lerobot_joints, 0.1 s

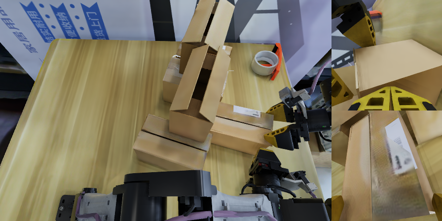R joints -1 86 45 -47 -58 -55, 235 -175 114, 4 85 -53, 83 -32 -46, 94. L joints -88 126 82 -13 -67 35, 167 -155 92, 92 -18 -34, -33 6 -94, 0. Camera 9 98 639, 45 3 -89, 5 -100 -1
{"right_j1.pos": -1.4, "right_j2.pos": 85.7, "right_j3.pos": 45.1, "right_j4.pos": -47.1, "right_j5.pos": -58.1, "right_j6.pos": -54.8, "right_grip.pos": 100, "left_j1.pos": -88.0, "left_j2.pos": 126.4, "left_j3.pos": 82.3, "left_j4.pos": -13.1, "left_j5.pos": -66.6, "left_j6.pos": 34.6, "left_grip.pos": 0}

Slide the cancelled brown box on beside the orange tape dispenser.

{"right_j1.pos": -5.5, "right_j2.pos": 86.8, "right_j3.pos": 44.4, "right_j4.pos": -55.6, "right_j5.pos": -59.6, "right_j6.pos": -63.7, "right_grip.pos": 100, "left_j1.pos": -88.7, "left_j2.pos": 130.6, "left_j3.pos": 88.1, "left_j4.pos": -18.3, "left_j5.pos": -67.6, "left_j6.pos": 32.8, "left_grip.pos": 0}
